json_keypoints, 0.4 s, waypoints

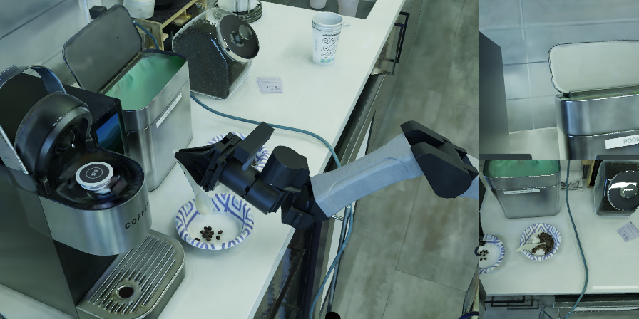R 677 242 156, 93 -10 34, -7 -99 -9, 7. Camera 258 899 790, 32 -70 -64, -91 -42 0
{"arm": {"points": [564.9, 254.4, 115.4, 678.0, 255.6, 157.7, 676.0, 228.4, 155.1]}}

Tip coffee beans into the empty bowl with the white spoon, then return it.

{"arm": {"points": [578.1, 209.3, 168.0, 690.6, 179.4, 199.2, 685.3, 160.7, 193.7]}}
